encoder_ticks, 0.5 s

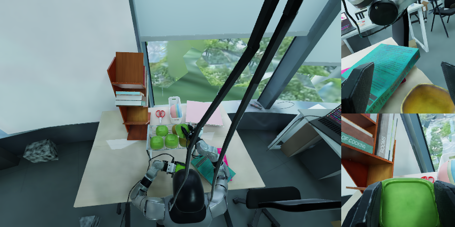R joints -64 -37 8 -13 93 38 -41, 400 -43 326, 90 44 2, 42 -83 -37, 48. L joints -32 39 -24 -18 -36 4 -68, 185 -28 170, -29 -96 -5, -91 29 -29, 63. Camera -115 66 1021, 67 -3 -74, -6 -100 -1
1319,1626,2143,1901,3105,2486,1582,48,1685,2486,1773,1848,1633,2094,1271,63

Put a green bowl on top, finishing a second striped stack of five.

1245,1629,2221,1961,3116,2582,1414,4,1632,2483,1696,1929,1767,1992,1154,63
